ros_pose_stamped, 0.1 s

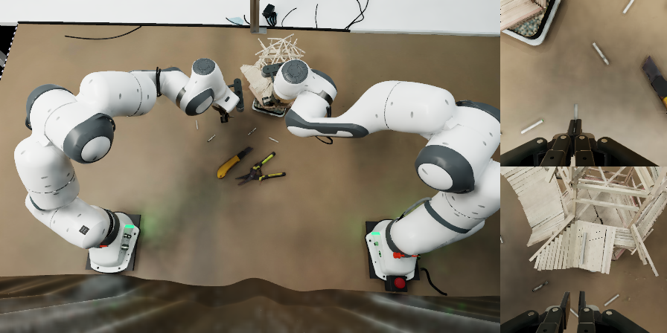R 464 -88 204, 28 5 -96, 24 -97 2, 14. L 462 114 94, 2 -10 -99, -99 -15 0, 3. Camera -149 -15 1273, 32 2 -95, 3 -100 -1
right_pose: {position: {x: 0.4642, y: -0.0878, z: 0.2039}, orientation: {x: -0.982, y: -0.122, z: -0.143, w: 0.008}}
right_gripper: {position: 0.0143}
left_pose: {position: {x: 0.4623, y: 0.1143, z: 0.0941}, orientation: {x: 0.756, y: -0.653, z: 0.041, w: 0.032}}
left_gripper: {position: 0.0034}

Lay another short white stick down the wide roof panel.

right_pose: {position: {x: 0.4192, y: -0.0982, z: 0.1613}, orientation: {x: -0.954, y: -0.268, z: -0.129, w: 0.034}}
right_gripper: {position: 0.0196}
left_pose: {position: {x: 0.4786, y: 0.0930, z: 0.1428}, orientation: {x: 0.818, y: -0.567, z: 0.075, w: 0.055}}
left_gripper: {position: 0.0000}
